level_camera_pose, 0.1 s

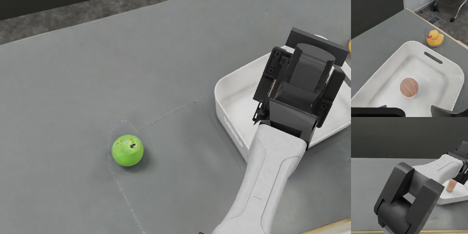R 213 808 403, 31 66 68, 91 1 -42, 74. Camera 968, 0 91 41, 100 0 0
R553702351531566568591501458074

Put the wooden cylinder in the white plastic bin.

R553703351531566568591501458074
